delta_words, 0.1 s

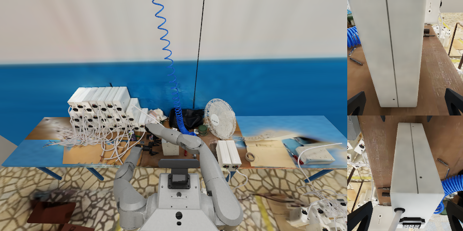R -162 1135 769, 36 93 4, -5 -2 100, 88. L -206 1317 766, 98 18 2, 2 0 -100, 90. Camera 1424, -2 72 69, 100 3 0

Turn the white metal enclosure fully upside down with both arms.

R right 1 up 1 near 3 tipnear 1 cw 1 tipright 1 open 2 L right 1 down 3 near 3 tipaway 0
